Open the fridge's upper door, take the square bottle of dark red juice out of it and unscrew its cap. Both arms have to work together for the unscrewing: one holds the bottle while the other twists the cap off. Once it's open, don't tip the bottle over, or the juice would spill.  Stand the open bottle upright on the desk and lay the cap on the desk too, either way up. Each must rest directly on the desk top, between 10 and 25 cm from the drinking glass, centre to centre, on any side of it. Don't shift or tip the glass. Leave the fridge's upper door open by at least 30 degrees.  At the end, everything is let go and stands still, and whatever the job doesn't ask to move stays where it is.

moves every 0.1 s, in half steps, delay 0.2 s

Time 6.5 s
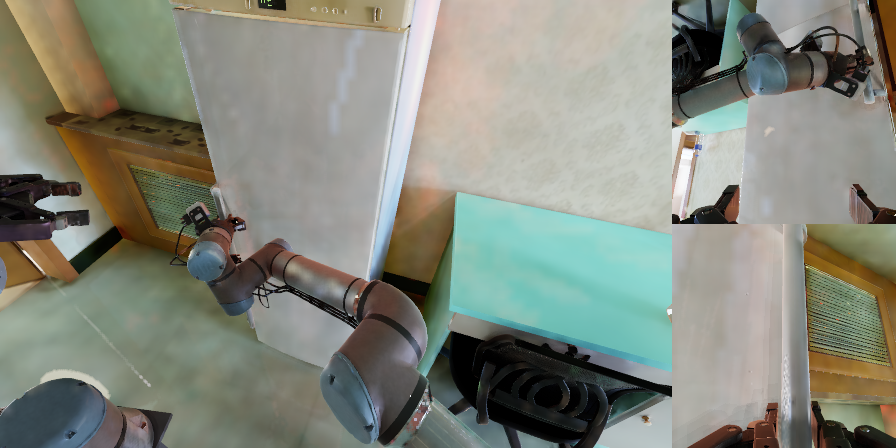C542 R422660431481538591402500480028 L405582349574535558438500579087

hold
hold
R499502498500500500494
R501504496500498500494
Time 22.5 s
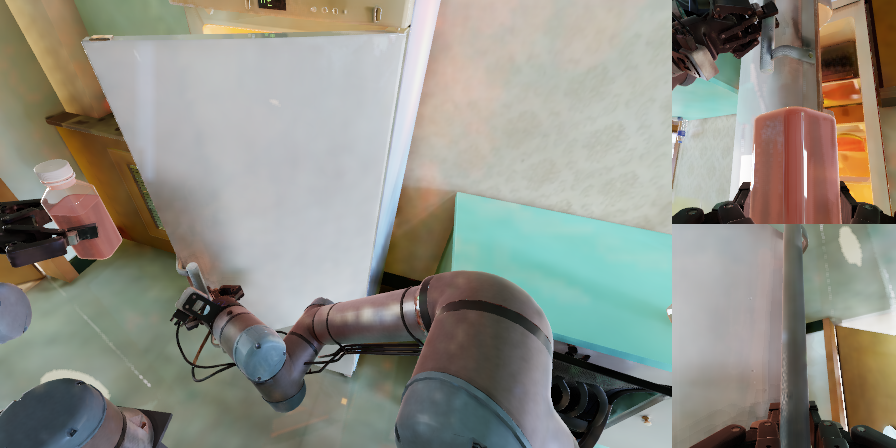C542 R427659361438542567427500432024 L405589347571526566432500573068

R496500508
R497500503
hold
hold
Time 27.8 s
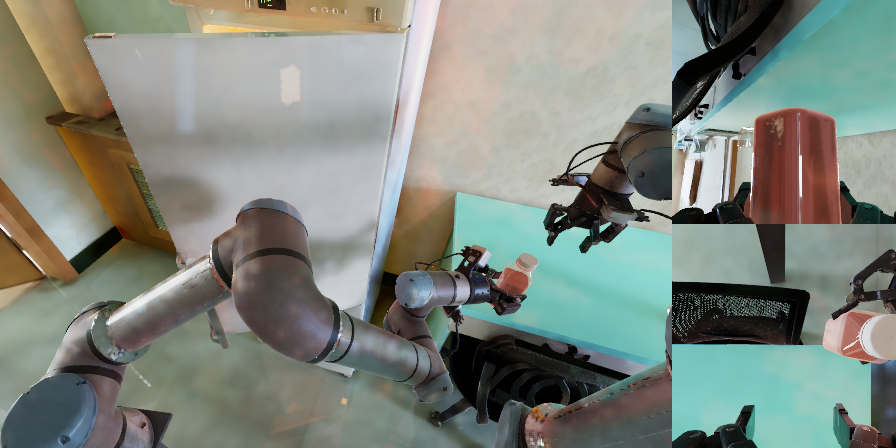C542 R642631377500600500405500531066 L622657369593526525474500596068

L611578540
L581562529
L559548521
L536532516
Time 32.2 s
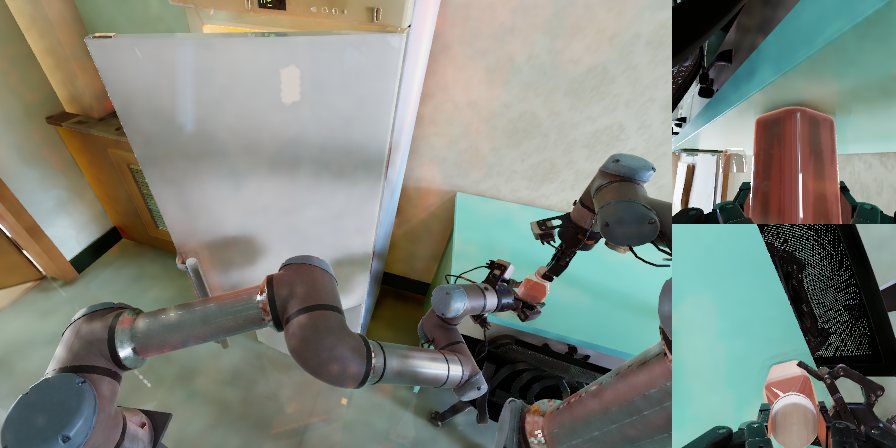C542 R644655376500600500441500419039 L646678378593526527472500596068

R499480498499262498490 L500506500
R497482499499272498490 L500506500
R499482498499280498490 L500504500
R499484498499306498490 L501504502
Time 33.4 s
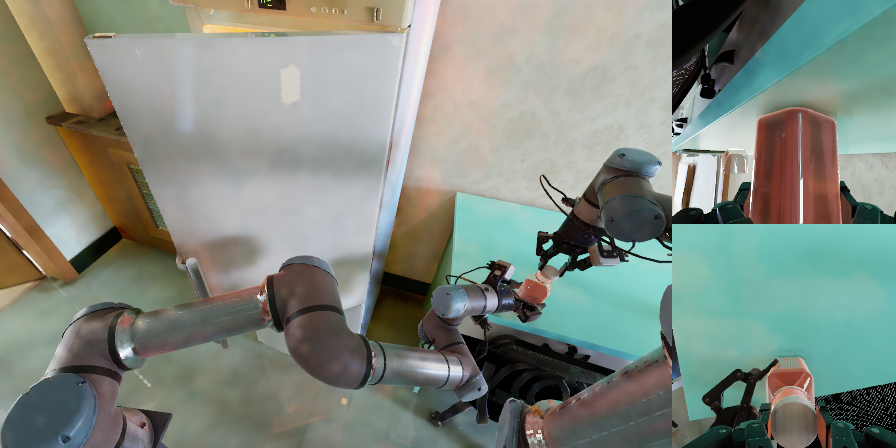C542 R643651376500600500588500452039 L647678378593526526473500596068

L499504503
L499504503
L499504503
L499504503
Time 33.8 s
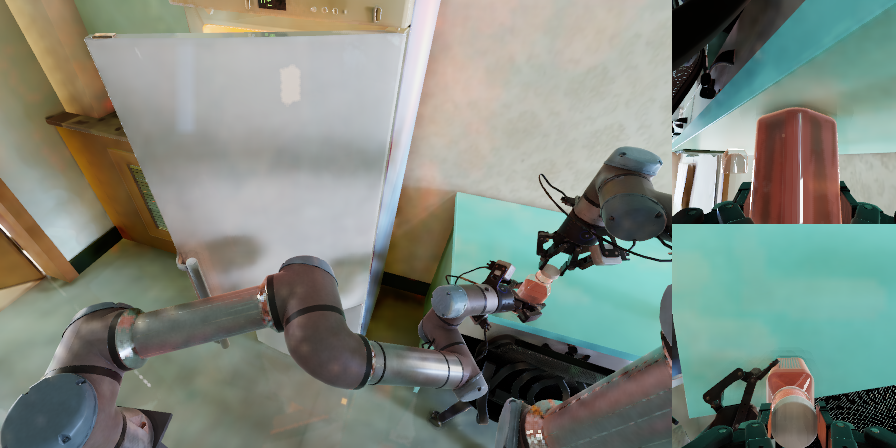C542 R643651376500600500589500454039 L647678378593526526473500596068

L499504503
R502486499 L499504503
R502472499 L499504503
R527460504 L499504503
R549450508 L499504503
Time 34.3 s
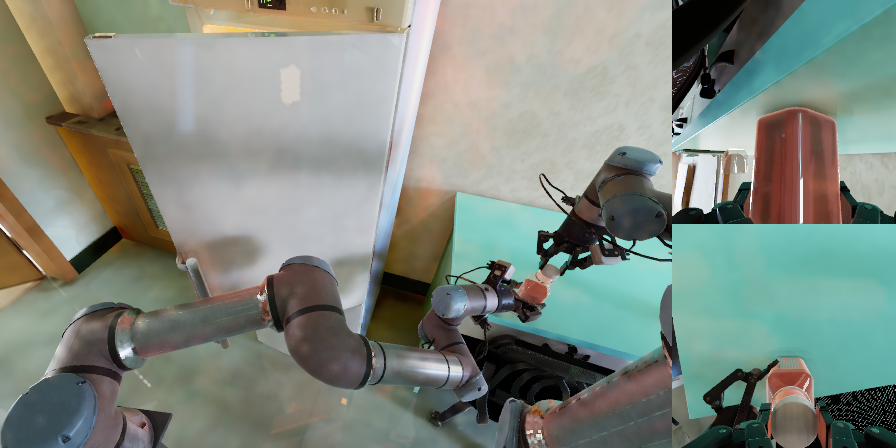C542 R643650376500600500588500453039 L647678378593526526473500596068

R596464518 L499504503
R634478525 L499504503
R663502530 L499504503500500500519
R680520533 L499504503500500500519
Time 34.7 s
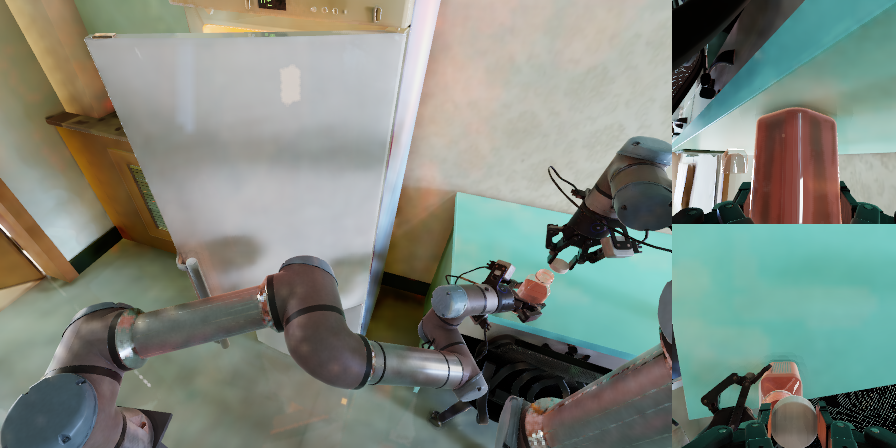C542 R649645377500600500588500453039 L647678378593526527473500596068

R687544533 L499504503500500500519
R687562533 L499504503498500501519
R680582533 L494500500500500500517
R675598530 L489494497
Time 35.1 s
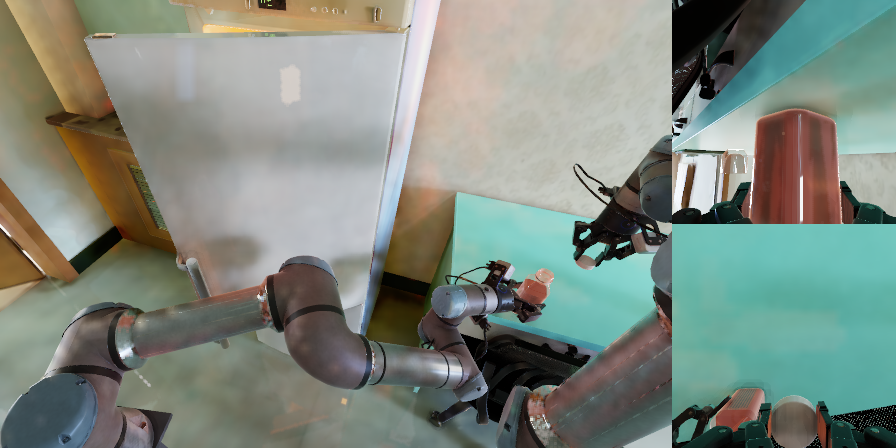C542 R669647381500600500588500452039 L647679378593526527473500596078

R669610530 L470486493
R665618529 L456474487
R655630526 L431462480
R646640525 L410452474
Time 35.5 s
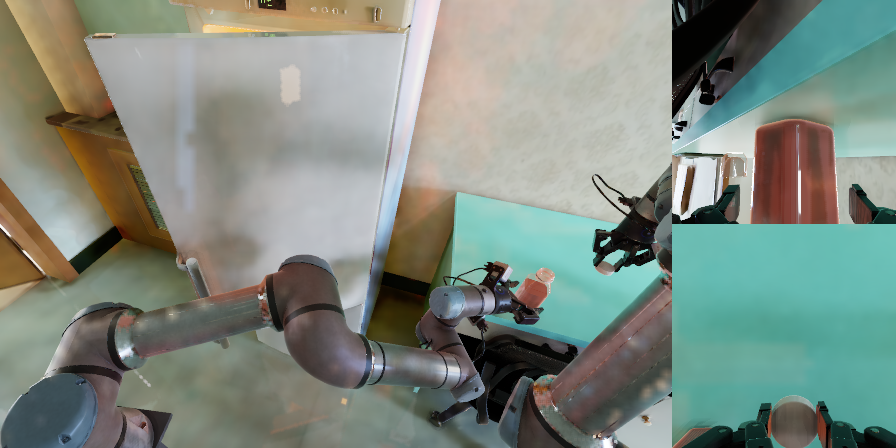C542 R690658385500600500588500452039 L645680378593526527473500596087

R617644519 L397440468
R591644515 L390432466
R557630509 L395430468
R535614506 L402432470
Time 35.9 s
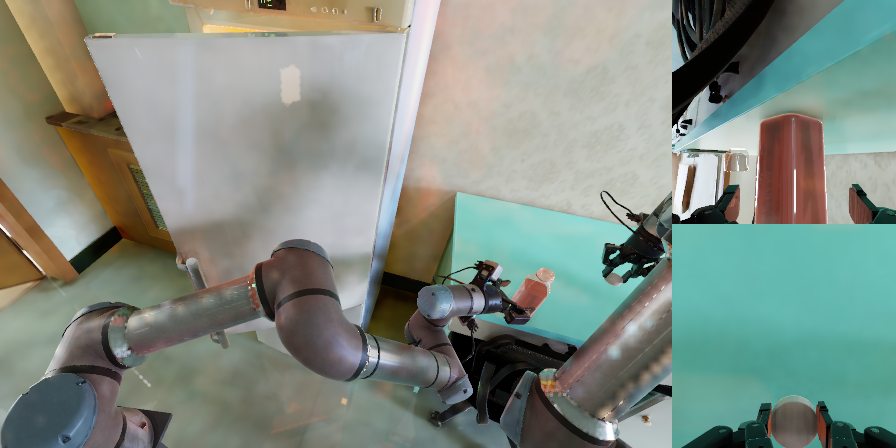C542 R708674388500600500588500452039 L635676375593526527473500596087

R518590503 L419440476
R508572499 L433448480
R504552499 L451458484
R501536497 L462466487
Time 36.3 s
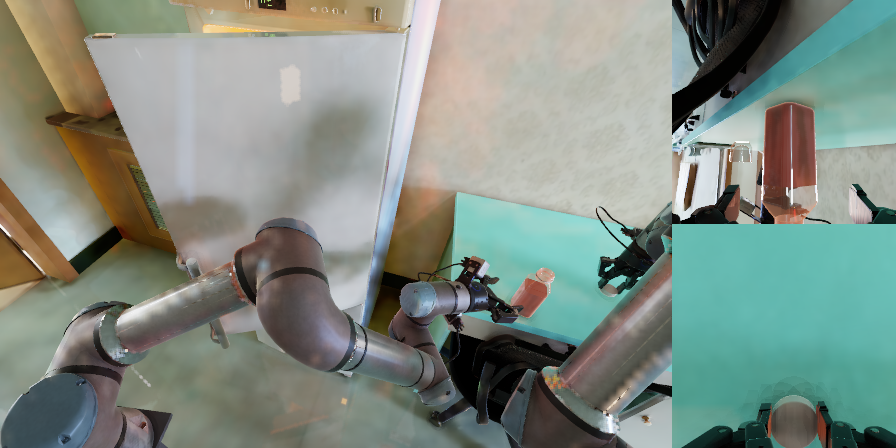C542 R713688389500600500588500452039 L623669372593526527473500596087

R499522498500498500523 L476474491
R499514498500498500523 L487482494
R499508498500498500523 L494486495
R499506498500500500523 L497488497
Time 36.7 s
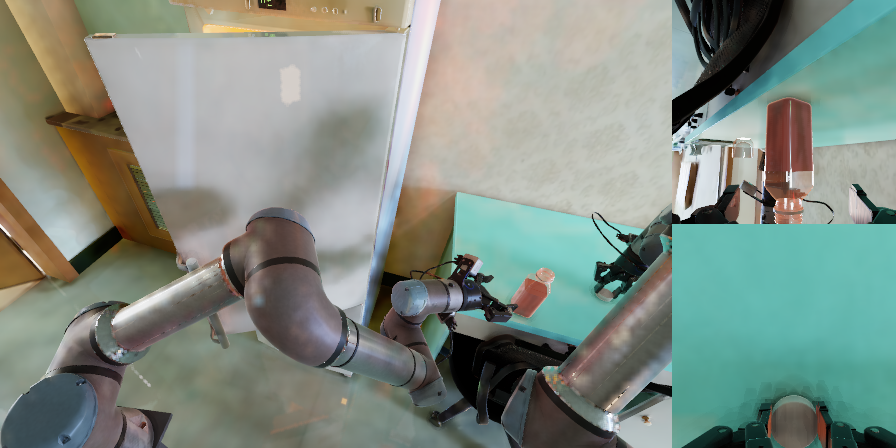C542 R714692389500600500588500453039 L618665370593526527473500596087

R499504498500500500521 L499490498
R499502498500500500506 L499490498
L502492499
L502494499
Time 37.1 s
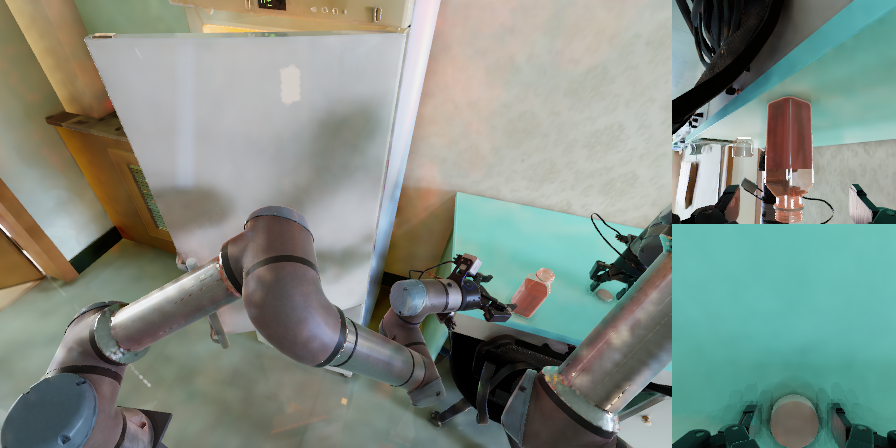C542 R714693389500600500588500453062 L618665370593526527473500596087

L502496499
hold
hold
hold
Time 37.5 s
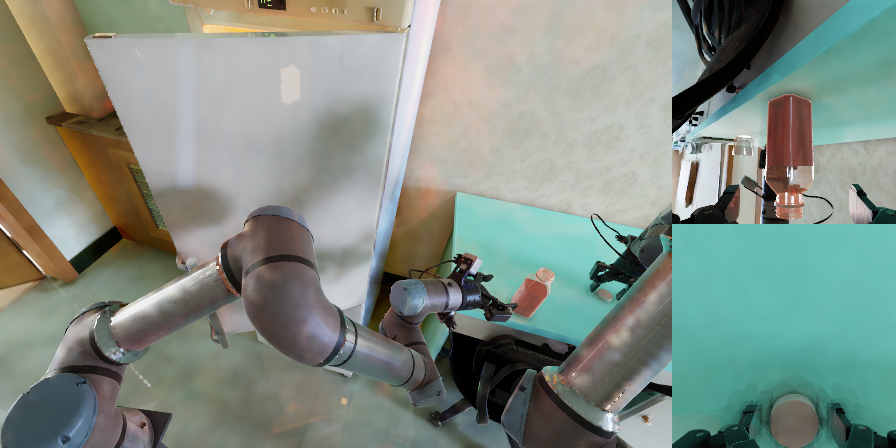C542 R714693389500600500588500453062 L618664370593526527473500596087

hold
R500488500
R500476500
R498446501
R498418501
R480384498
R462356493
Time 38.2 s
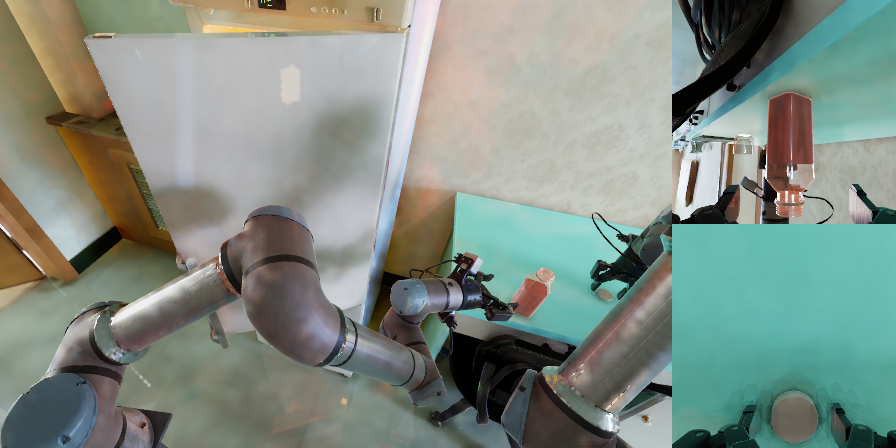C542 R713691389500600500588500453062 L618663370593526527473500596087

R427346488
R398346482
R373354477
R355364473
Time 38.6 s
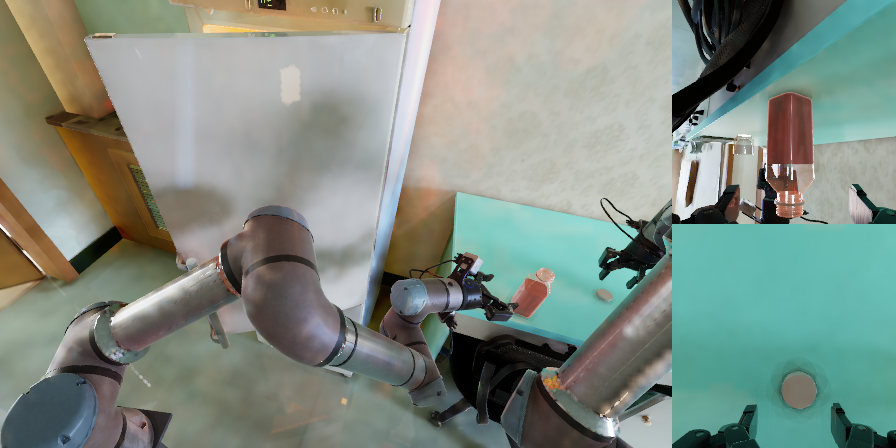C542 R709676388500600500588500453062 L618663370593526527473500596087

R346370471
R341376469
R334386467
R328396467
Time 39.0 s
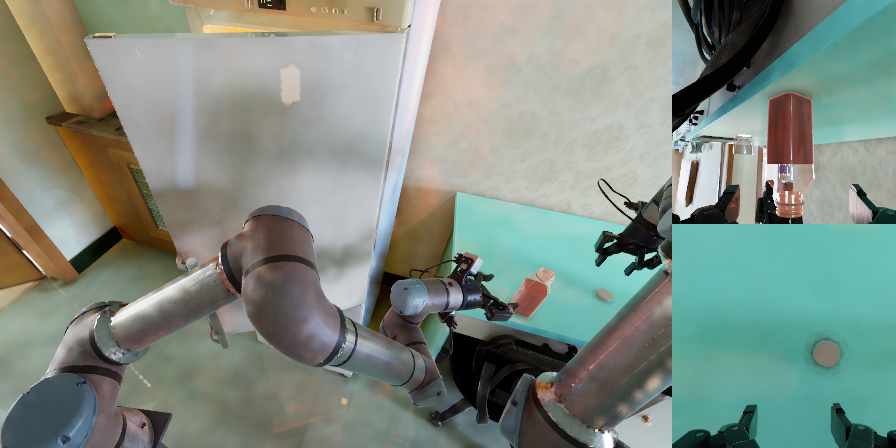C542 R693659385500600500588500453062 L618663370593526527473500596087

R321414465
R314430463
R323450464
R332468467
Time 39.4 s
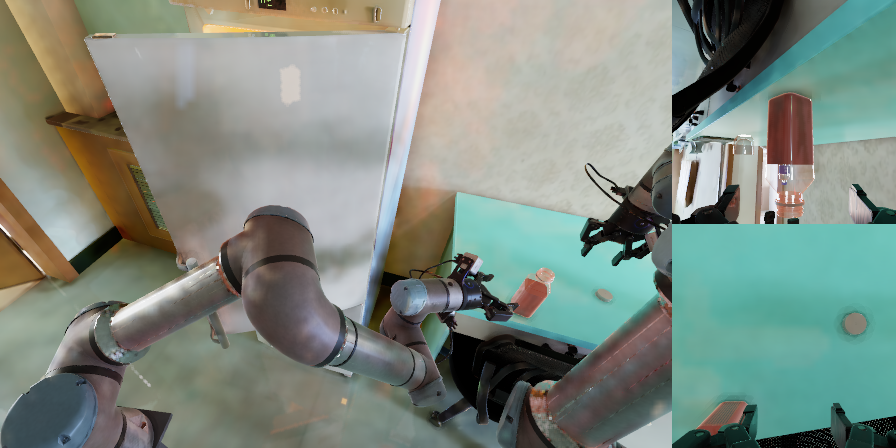C542 R673646382500600500588500453062 L618663370593526527473500596087

R361482471
R385490476
R417496482
R439498488
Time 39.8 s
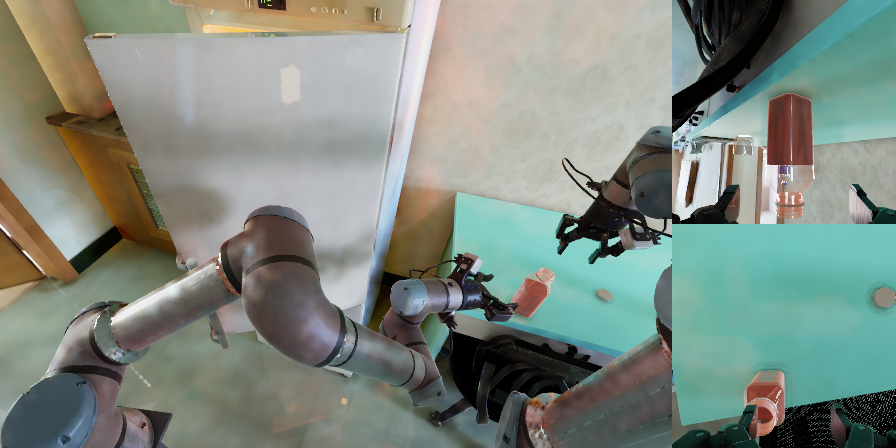C542 R653641378500600500588500453062 L618664370593526527473500596087

R462498491
R477498495
R489500497
R493500498
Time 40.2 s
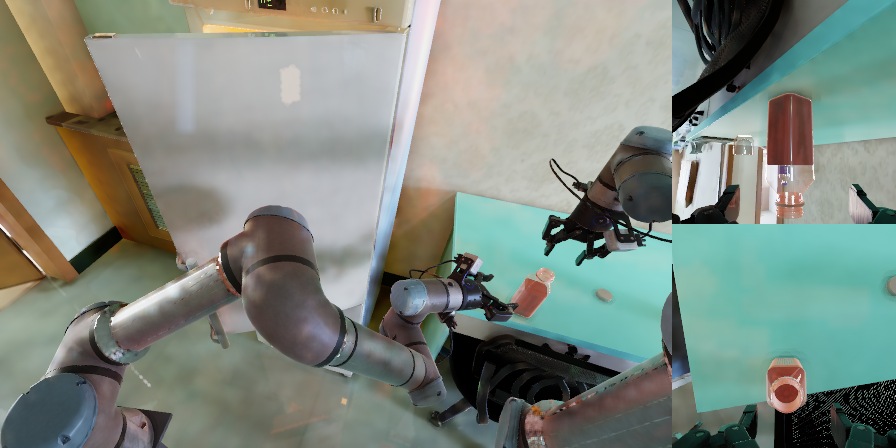C542 R645641376500600500588500453062 L618664370593526527473500596087

hold
hold
hold
hold
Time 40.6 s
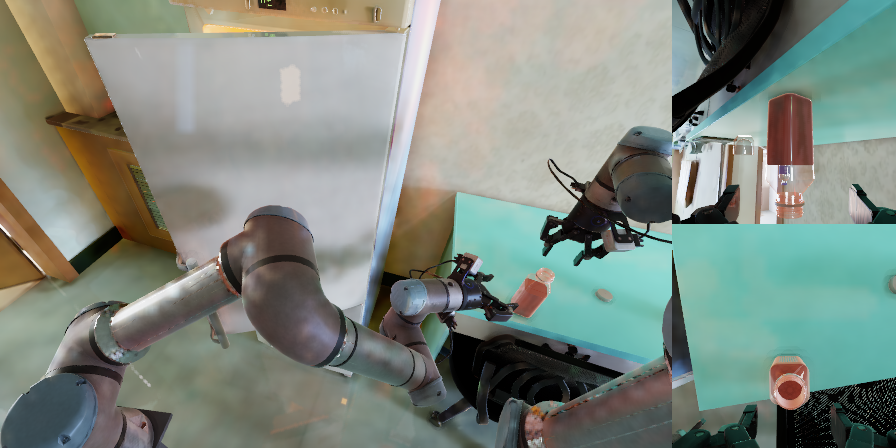C542 R644641376500600500588500453062 L618664370593526527473500596087

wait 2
R503510501
R503522503
R504550505
R504576507
R504584505
R502586506
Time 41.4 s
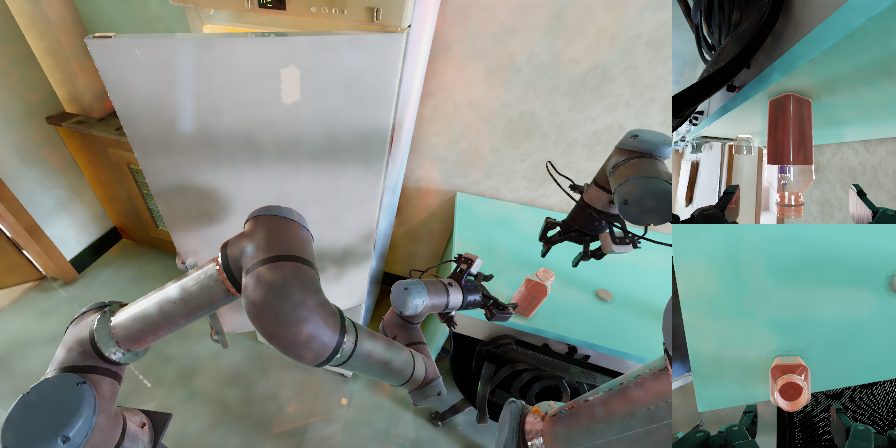C542 R643643376500600500588500453062 L618664370593526527473500596087

R501572504
R501560502
R501544502
R500532500
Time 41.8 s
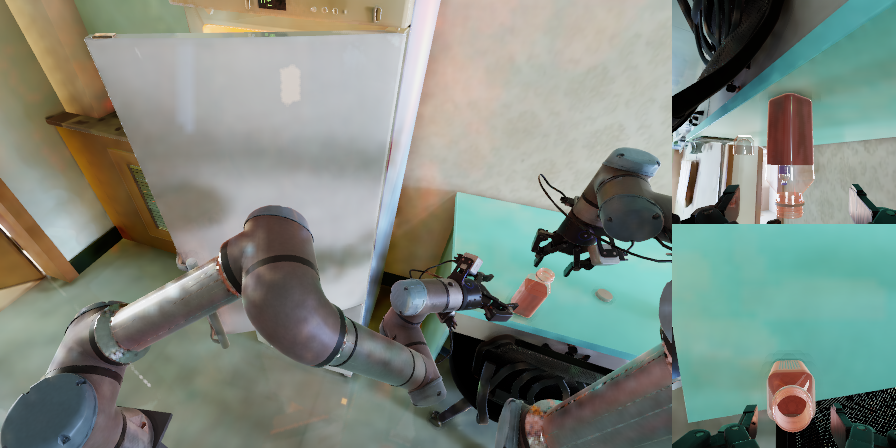C542 R644653377500600500588500453062 L618664370593526527473500596087

R500520500498500501460
R500512500498500501460
R500508500498500501460
R500504500
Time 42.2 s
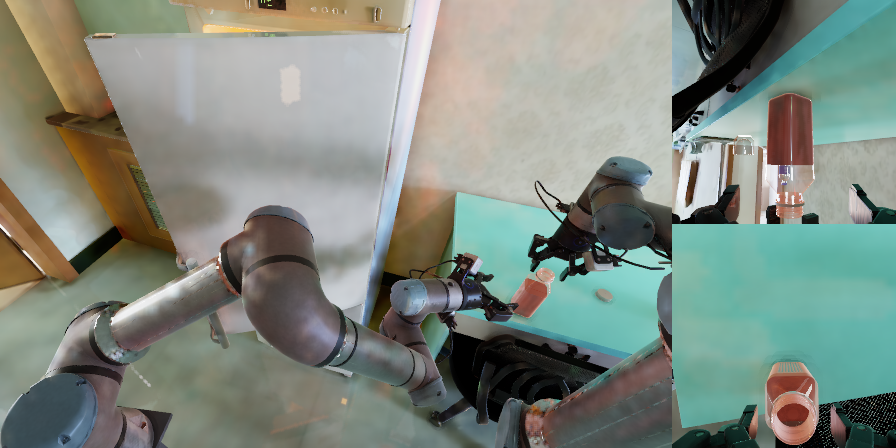C542 R644657377500600500588500453062 L618664370593526527473500596087

R500504500500500500460
R500502500500500500464
R500502500500500500465
R500502500500500500465
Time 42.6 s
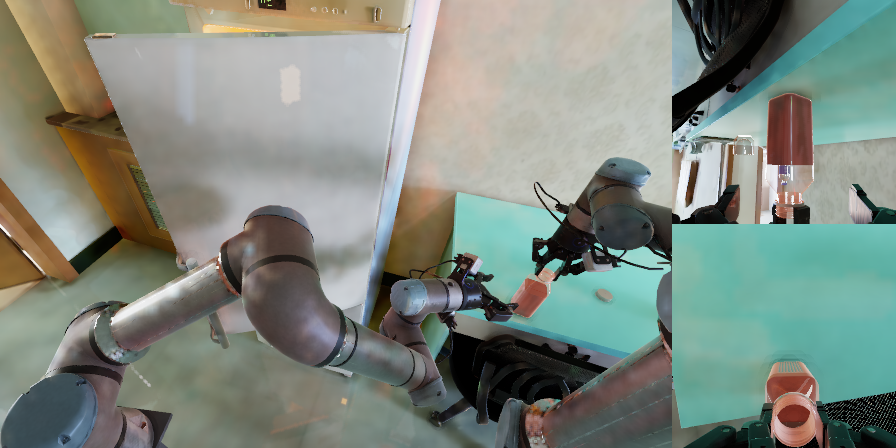C542 R644657377500600500588500453035 L618664370593526527473500596087

R500502500500500500465
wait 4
R500496500
R500490500
R504478499
R506466498
R512460498
R516458499
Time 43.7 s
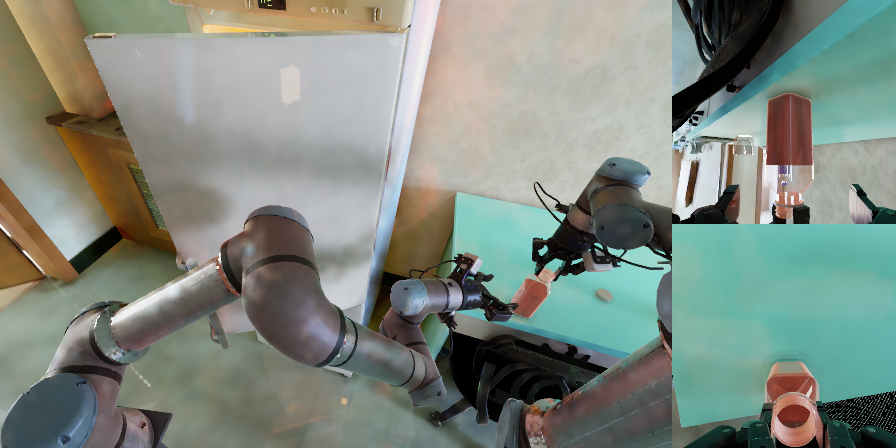C542 R644657377500600499588500453035 L618664370593526527473500596087

R515468500
R513478500
R508486499
R504490501
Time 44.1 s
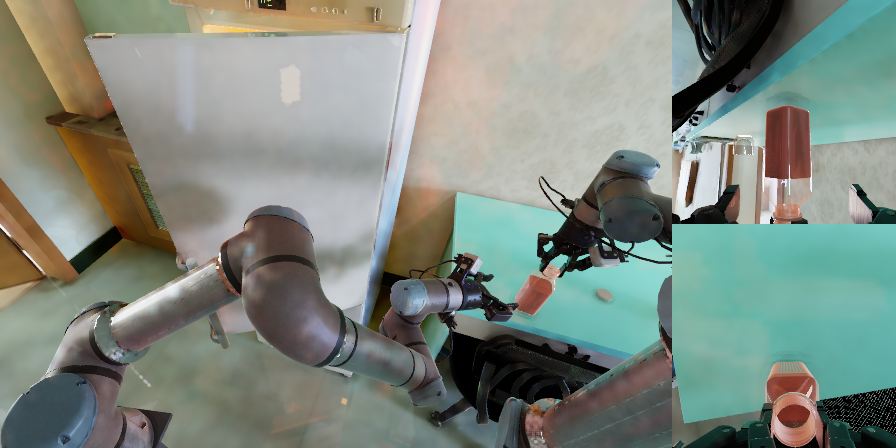C542 R645653376500600499588500453035 L618664370593526527473500596087

R504492501
R503494501
R503496501
hold
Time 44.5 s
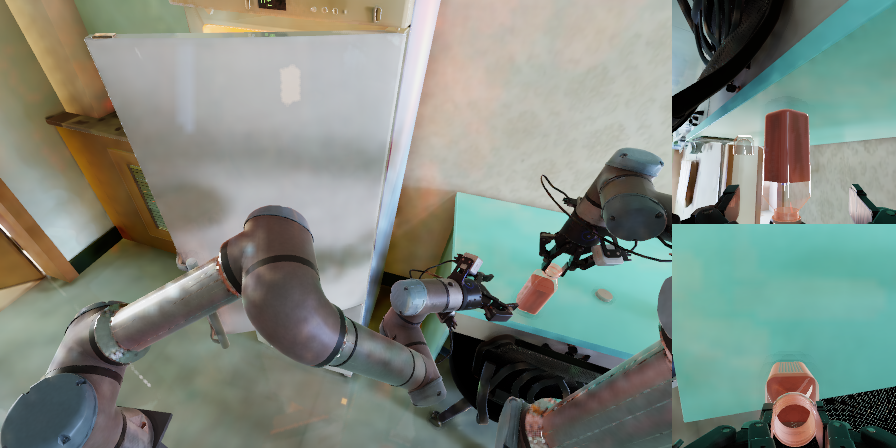C542 R646652376500600499588500453035 L618664370593526527473500596087

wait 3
R508500499
R516500497
R534500493
R549500491
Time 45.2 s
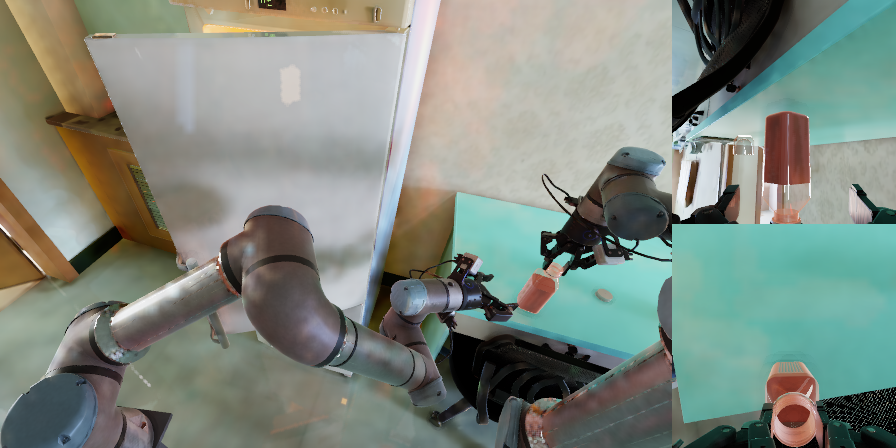C542 R646651376500600500588500453035 L618664370593526527473500596087

R573500485
R591500482
R608502478
R620502474
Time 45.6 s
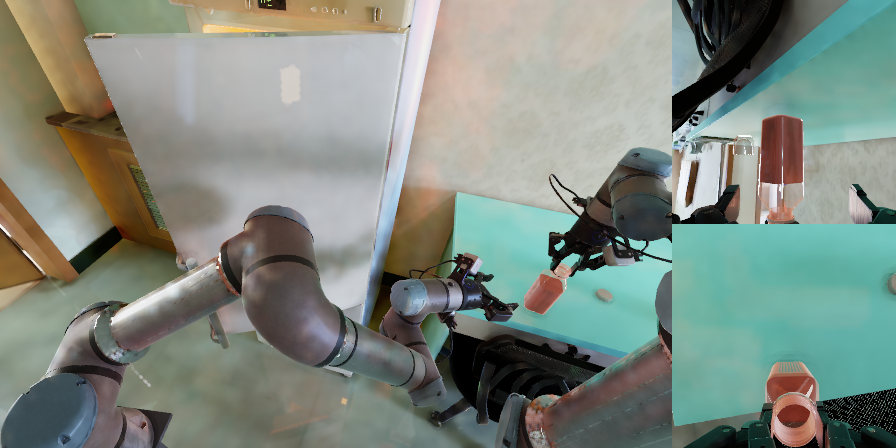C542 R652651375500600500588500453035 L618664370593526527473500596087

R630502473
R634502472
R638502471
R638502471
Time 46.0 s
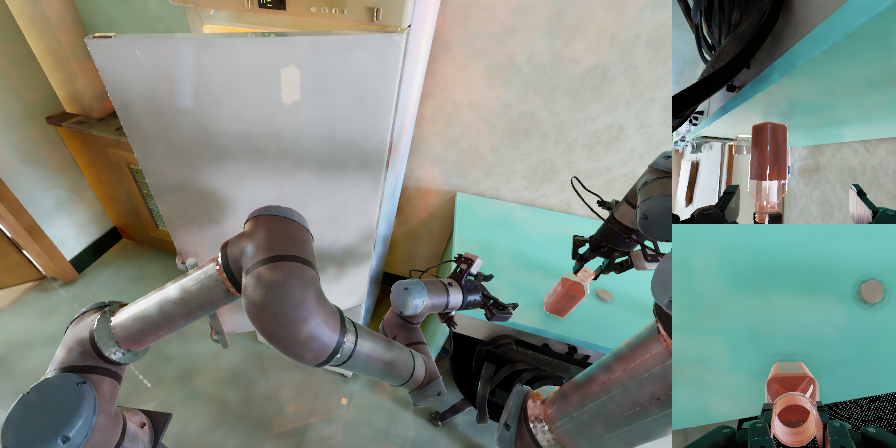C542 R666651373500600500588500453035 L618664370593526527473500596087

R640502470
R640500470
R629502471
R622502474
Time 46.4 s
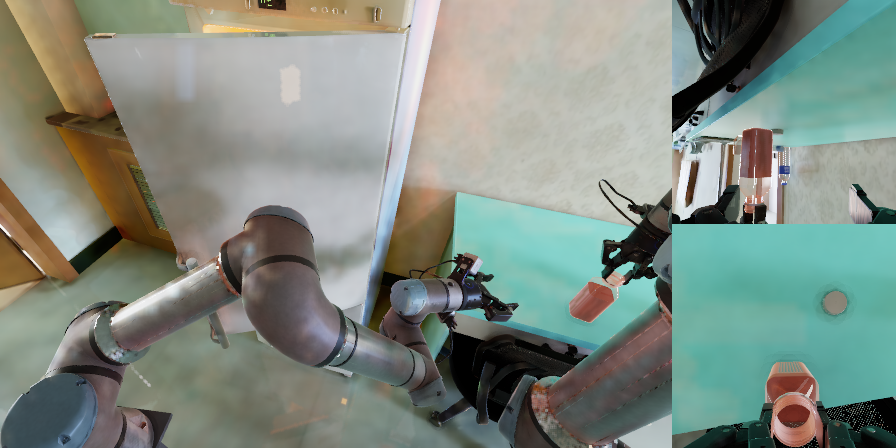C542 R682651369500600500588500453035 L618664370593526527473500596087

R602512478
R586520481
R561530487
R541536491
